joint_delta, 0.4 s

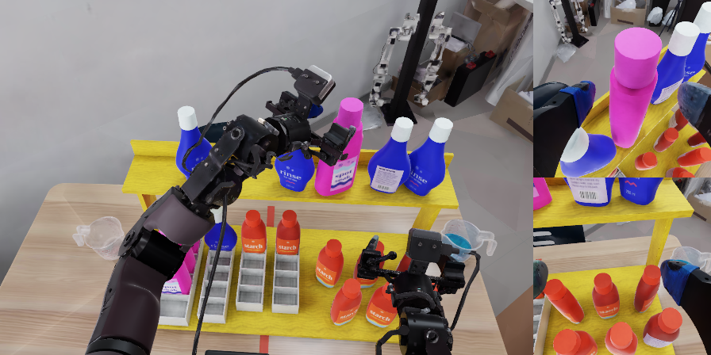R joints -23 39 14 134 37 -25 -27, 318 -248 314, 95 -10 -30, -11 -99 0, 90. L joints -84 -2 43 71 -53 6 56, 447 -112 483, 66 -67 -35, -71 -70 1, 66. Camera -79 -25 940, 65 4 -76, 5 -100 0

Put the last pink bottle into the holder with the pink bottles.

L454531552402465484437501
